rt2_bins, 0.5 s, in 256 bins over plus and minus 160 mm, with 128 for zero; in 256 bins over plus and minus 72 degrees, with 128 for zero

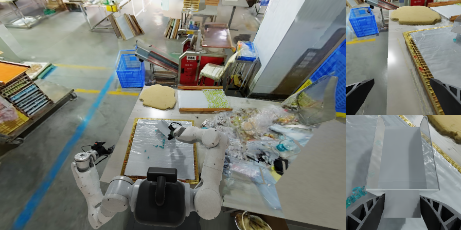R 538 -8 147, 49 34 -80, 74 -65 17, 42. L 356 462 220, 79 -19 -58, -23 -97 0, 80. Camera -109 -45 1216, 63 3 -78, 7 -100 2

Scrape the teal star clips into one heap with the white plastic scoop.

0 175 120 115 125 126 165 255 128 128 128 128 128 128 0
